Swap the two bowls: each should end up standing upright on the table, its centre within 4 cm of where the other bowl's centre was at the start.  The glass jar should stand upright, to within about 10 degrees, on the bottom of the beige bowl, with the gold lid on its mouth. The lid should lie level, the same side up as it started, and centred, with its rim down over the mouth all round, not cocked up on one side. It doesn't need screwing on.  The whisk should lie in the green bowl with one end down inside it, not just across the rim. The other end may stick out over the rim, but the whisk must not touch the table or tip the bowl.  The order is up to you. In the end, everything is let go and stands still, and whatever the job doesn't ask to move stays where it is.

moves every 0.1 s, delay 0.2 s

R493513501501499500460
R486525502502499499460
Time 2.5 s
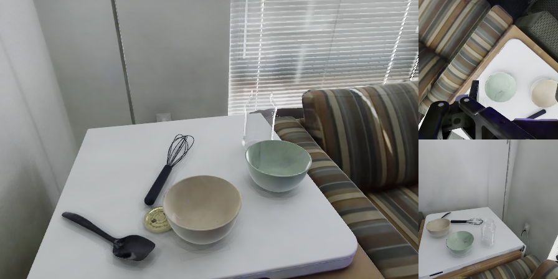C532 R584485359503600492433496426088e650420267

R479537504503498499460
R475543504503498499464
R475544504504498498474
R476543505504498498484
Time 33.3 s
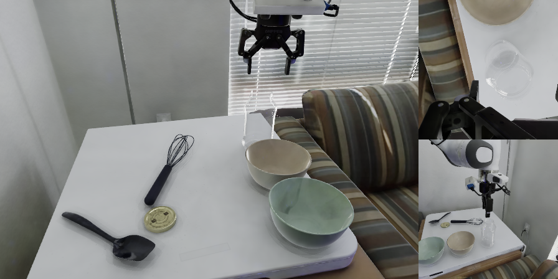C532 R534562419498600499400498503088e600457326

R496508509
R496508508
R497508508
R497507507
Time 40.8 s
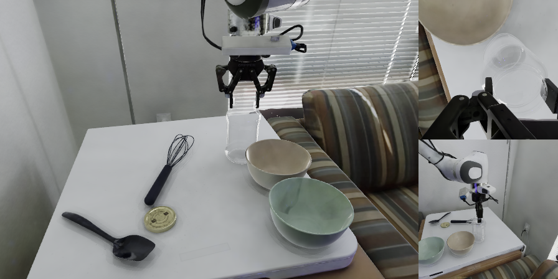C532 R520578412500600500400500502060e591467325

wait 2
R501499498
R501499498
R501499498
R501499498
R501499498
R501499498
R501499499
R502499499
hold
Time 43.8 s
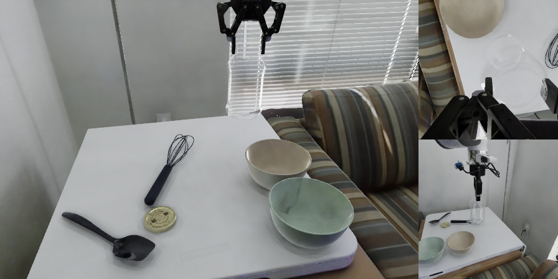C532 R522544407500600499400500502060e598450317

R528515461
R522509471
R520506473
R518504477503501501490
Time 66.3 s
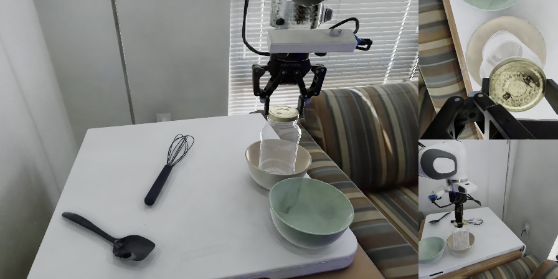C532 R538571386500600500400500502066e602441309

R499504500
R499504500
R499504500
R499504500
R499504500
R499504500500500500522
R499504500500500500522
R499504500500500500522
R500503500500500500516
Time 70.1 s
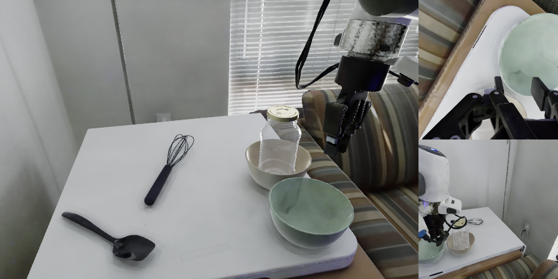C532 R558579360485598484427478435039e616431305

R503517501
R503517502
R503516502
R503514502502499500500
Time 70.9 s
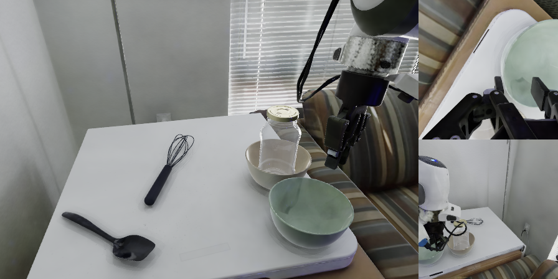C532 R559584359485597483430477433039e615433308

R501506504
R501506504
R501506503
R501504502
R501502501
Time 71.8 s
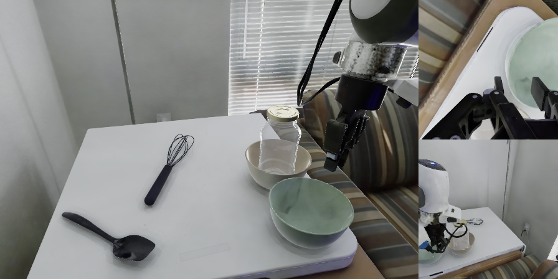C532 R559586360485598485429479432039e614435310

R497522497
R497526496
R498528496
R497526498
R496522500
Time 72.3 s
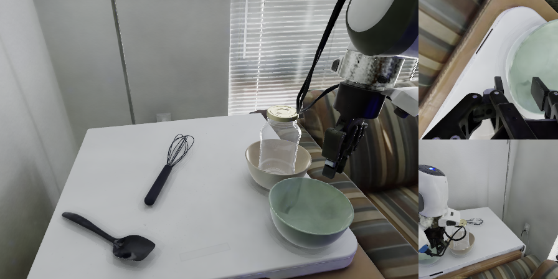C532 R559592359485598485429479432039e612437312

R495518502
R494515503
R493513504
R493512504
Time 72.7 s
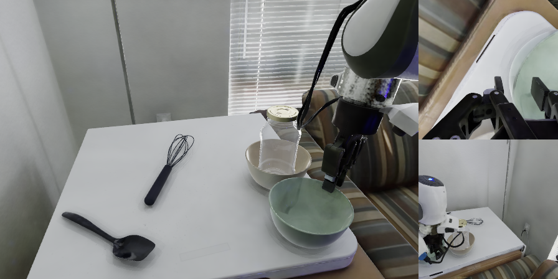C532 R559597357485598485429479432039e610440315

R493512503
R494512503
R494510503
R495507504
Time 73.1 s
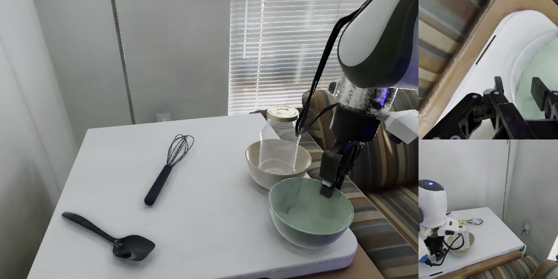C532 R559600357485598485429479432039e609442317

R495504504
R495502505
R495501504
R496502503499500501460
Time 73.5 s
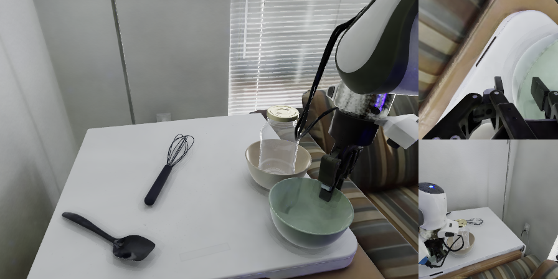C532 R559602357485598485429479432039e608443318

R497502501499500500460
R499502500499500500462
R500501499499500500473
R500499499499500500482
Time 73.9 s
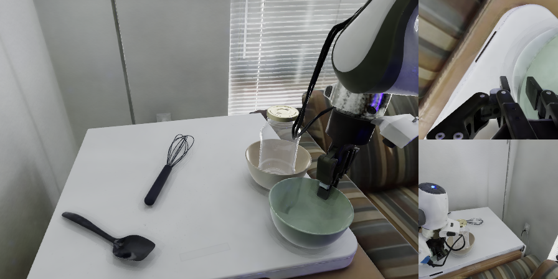C532 R557602358484598486429479433017e608444319

R500499499499500500493
R500498499499500500495
hold
hold
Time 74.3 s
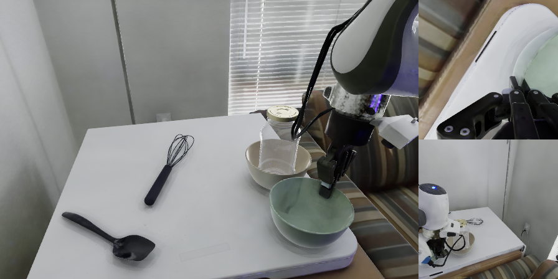C532 R557602358484598485429479433004e608444319

hold
hold
hold
hold
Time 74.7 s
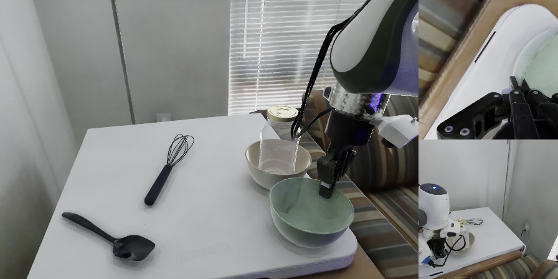C532 R557602358484598485429478433004e608444319

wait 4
R494480497501501500496
R487461494501502500496
R474463488501504500496
R465471481501506499496
R461485477501508498496
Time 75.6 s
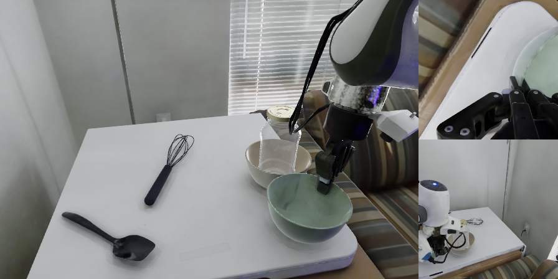C532 R554596358483597485429477433004e608442316

R460497476500508497496
R459503483500509498496
R457506492501509498496
R455508502501510498496
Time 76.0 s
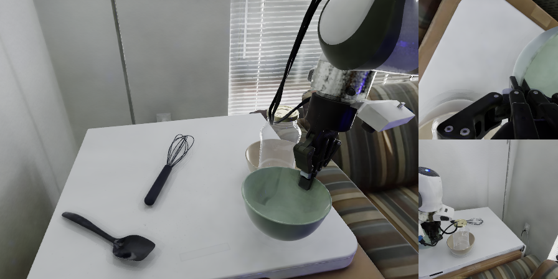C532 R541591350482597485425476438004e605439310

R454510508501510498496
R453512514501510498496
R454513518501509498496
R456514521501508497496
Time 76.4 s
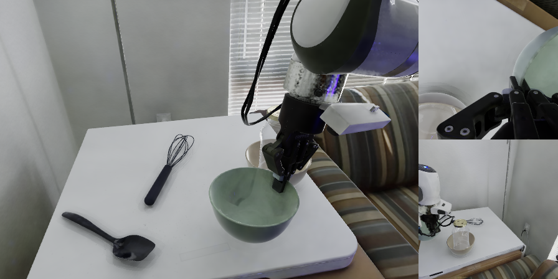C532 R527590349480597486420476445004e600442309

R460516521501507497496
R467516519501506497496
R476521515502505497496
R485525511502503497496
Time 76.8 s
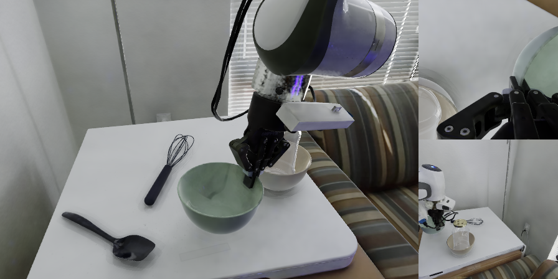C532 R515591354479597487417475450004e594447309

R490527508502503497496
R493526507502502497496
R494523507502502497496
R494520507503502497496
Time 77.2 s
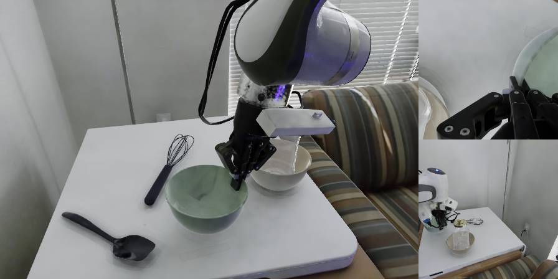C532 R512596355479597487416476452004e590452311

R495516506503502498496
R496516505503501498496
R497517505503501498496
R497517505503501498496
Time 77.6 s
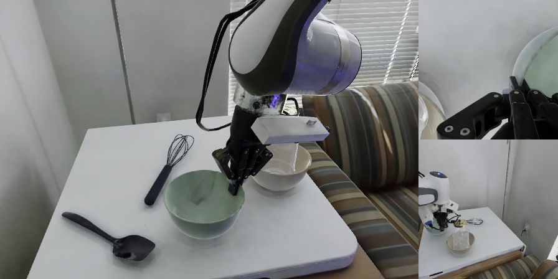C532 R511598356479597487415476453004e589454312

R498516504503501498496
R498513504503501498496
R498511504503501498496
R498510505504501498496
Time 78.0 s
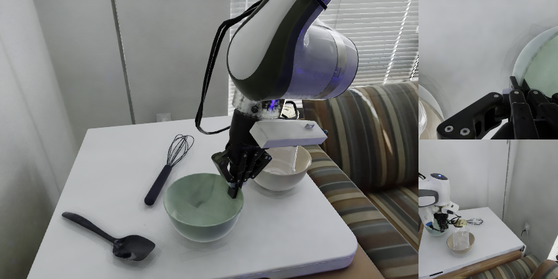C532 R511600356480597486415476453004e588456313

R498509504504501498530
R498510504503501498530
R498509503503501499529
R499507503502501499519
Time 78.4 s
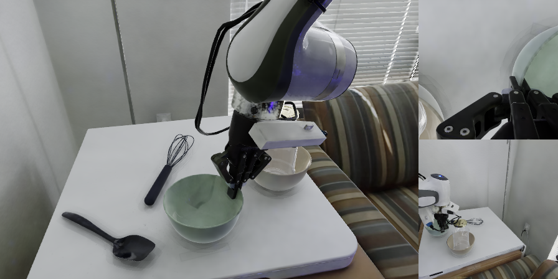C532 R510601356481597487415477453014e587456313

R500505502502501499510
R501502502
hold
hold
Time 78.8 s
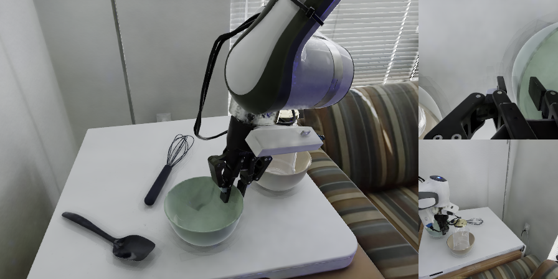C532 R510603357481598490414479453034e586458312

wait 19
R501500498
hold
hold
hold
hold
hold
R502476501
R505453502
R500438508500504501500
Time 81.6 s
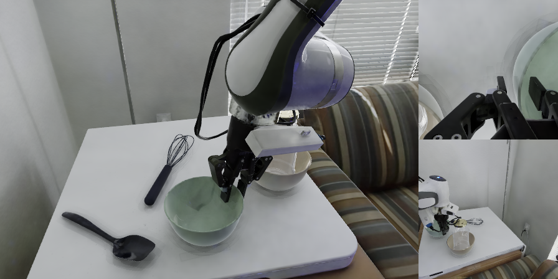C532 R510602357481598490414479453034e587456311

R496431513502509501500
R485451517504515501500
R476474519506520501500
R468496519506523500512
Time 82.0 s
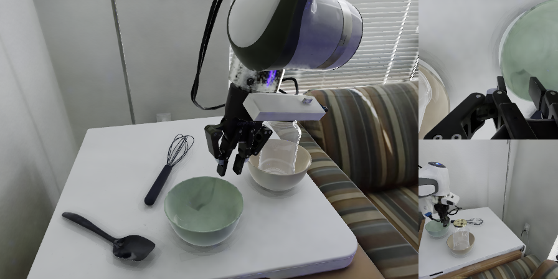C532 R507584362478597493412477459034e590449308

R460509523508524501512
R453514530509525502510
R450517534510525502500
R448518536510524502500
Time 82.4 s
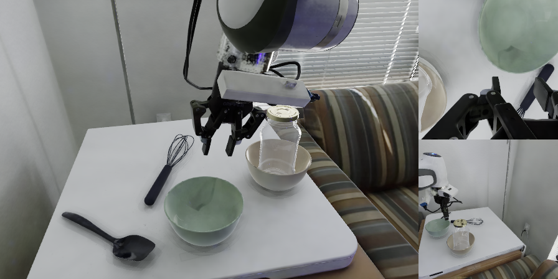C532 R500580365477597503404478481046e587449303

R448518537511524502500
R458515530509517502500
R460514528509515502500
R463512526508514502500
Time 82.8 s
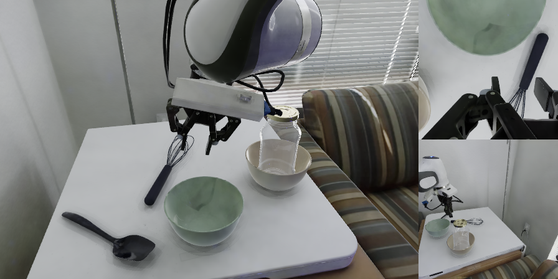C532 R489583371478596515403477504046e579457299

R464511525508513502500
R469510520507509501500
R474514515505506501500
R479516512504504500500
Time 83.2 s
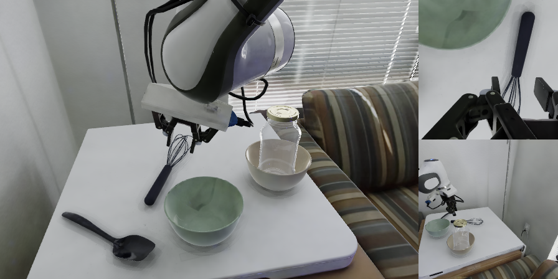C532 R482584377478595524405474516046e573465296

R482517510503503500500
R484516509503503499500
R484516507503502499500
R484515506503502499500
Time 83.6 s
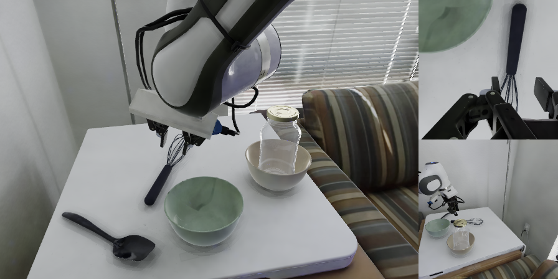C532 R479587379478594526406473520046e571470296

R485515505503502499500
R486513504
R488511504
R489508503
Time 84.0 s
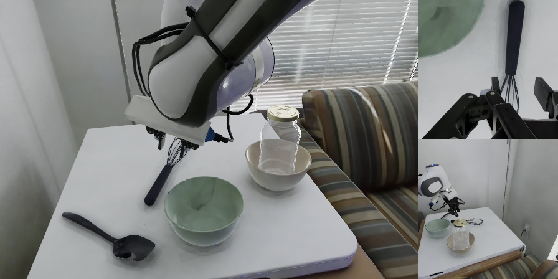C532 R478590380479594528407472523046e569473296

R490507502
R491506502
R491506501
R491505501
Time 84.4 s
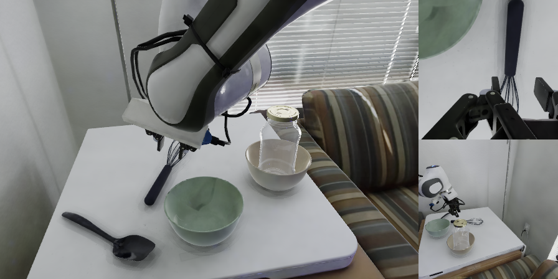C532 R477590380480594529407472523046e568475296

R493504501
R496502501
hold
hold
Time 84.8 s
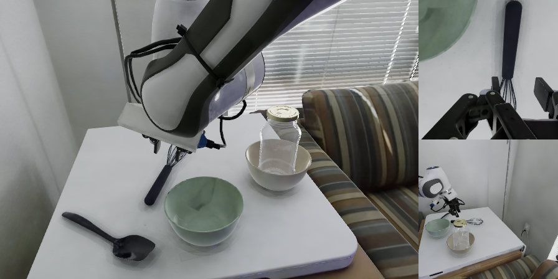C532 R475592380480593530406473522046e568478295

R501498500
R501499499
R501499499
R501499499
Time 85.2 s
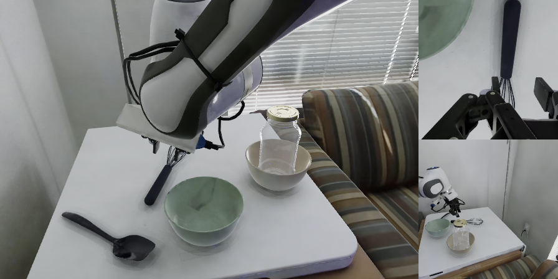C532 R475592381480593530406473522046e567479296

R501499499
R501499499
R501499499
R501499499
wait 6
R501500498
R501500498
R501501498
R501501498
R499512503
R496523508
R494533513
R490538517501501500500
R487534517
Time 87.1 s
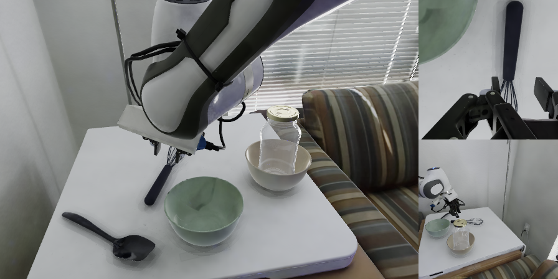C532 R476595381481594528406474523046e567480297

R485531516502500501489
R484527514502500501489
R484524512502500501491
R485521511
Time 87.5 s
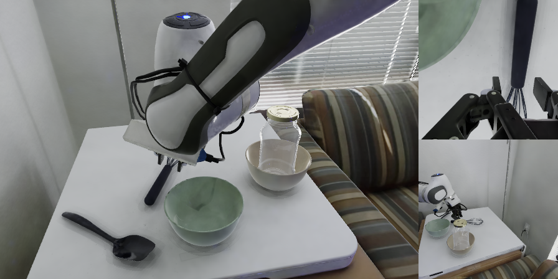C532 R475603384482594529407474524035e567487300

R486519510
R487517509
R488516508
R489516508
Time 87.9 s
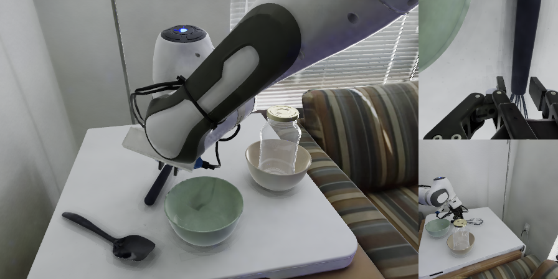C532 R474607386481594529407474525035e567493301

R489517508
R490515507
R490512505
R491510504
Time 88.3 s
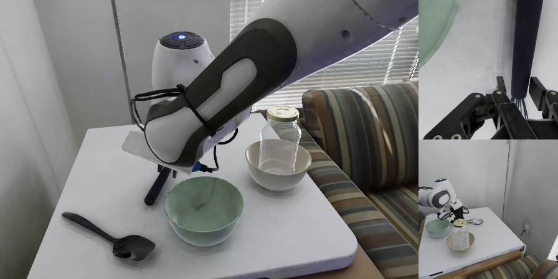C532 R473609387481594529407474525035e567496302

R491508503
R492507503
R493507503
R493506503
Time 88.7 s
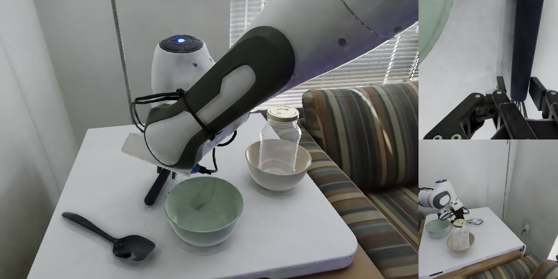C532 R473610387481594529407474525035e567499303

R493503503502499501465
R494499503501499501465
R496497503501499501467
R499496503501500500477
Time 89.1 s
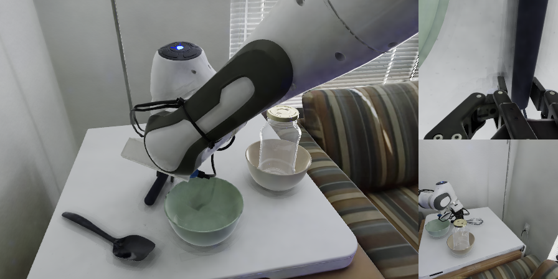C532 R471613387481594529407473524023e567501304

R501497501501500500477
R501498500501500500477
R501499499
R501499499
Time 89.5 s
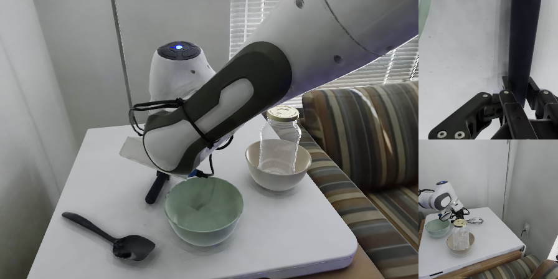C532 R470612388480593530407472524022e567502304

R501499499
R501499499
R501499499
R501499499
R501499499
R502499499
R502499499
R502499500
R502499499
R501498499
R501498499
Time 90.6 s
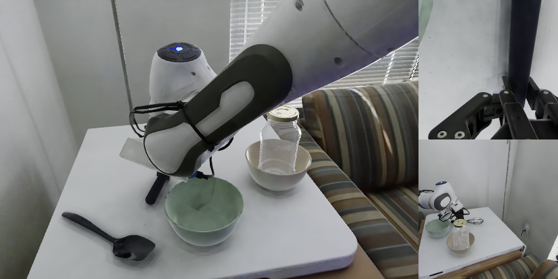C532 R471612388480593531407472524022e567502303

R500498499
hold
hold
hold
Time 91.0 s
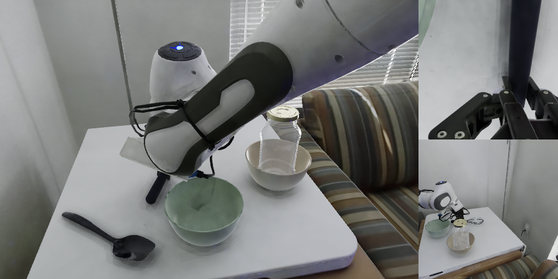C532 R471611388480593531407472524022e567501303

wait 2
R501478497499499499490
R502455495498499499490
R506438483495497498490
R513430471491496496490
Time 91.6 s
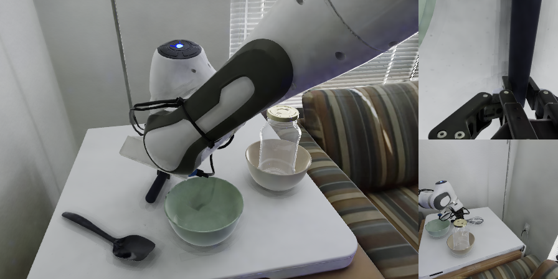C532 R470608388479593531407472524022e567497302

R521432458487494495490
R526436448485493494490
R528440442484492494490
R529442441484491495490
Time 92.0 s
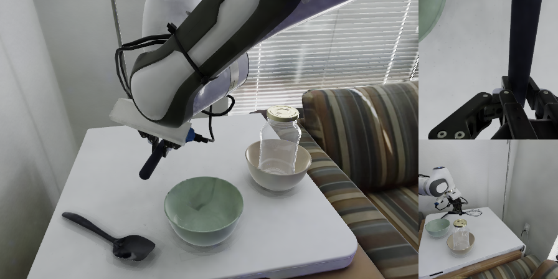C532 R472588382481595523406475523022e569479299

R528448442484491495490
R527453445484491496490
R525463449485492496490
R523471453486492497490
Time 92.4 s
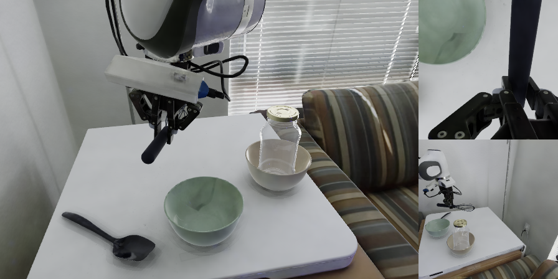C532 R478572366485599508403484520022e575461295

R521481455487492497490
R520487455487492497490
R518494456486493498490
R517498456485493498490
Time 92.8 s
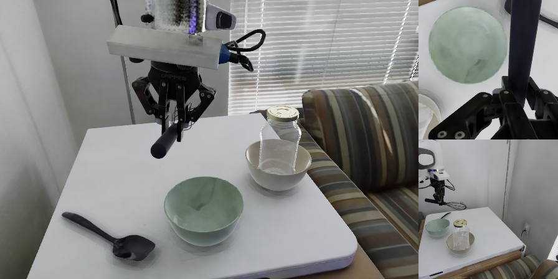C532 R485565352490599495402491515022e581451293

R515503458485493499490
R514505459485493499490
R513507461486494499490
R512508462486494500490
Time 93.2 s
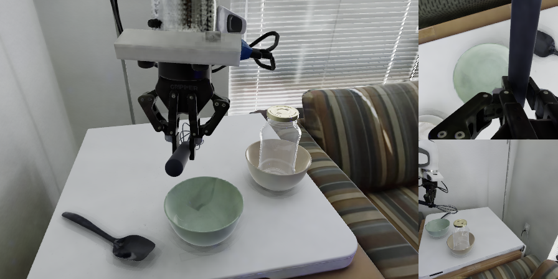C532 R491567338496598482400497509022e584448291

R507504474489496501490
R505507481491497501490
R503510486492498501490
R501512487492498502490
